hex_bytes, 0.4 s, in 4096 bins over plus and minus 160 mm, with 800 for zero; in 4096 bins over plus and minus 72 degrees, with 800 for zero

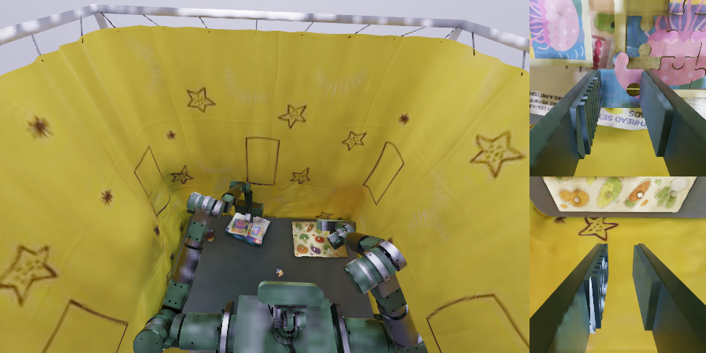R 348 918 594, 2 77 64, -100 1 2, 18. L -57 1071 701, 1 100 1, -98 0 20, 27. Camera 1147, 2 71 70, 100 -3 0

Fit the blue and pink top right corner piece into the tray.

800800800800800800CC7816873880800800800BC6
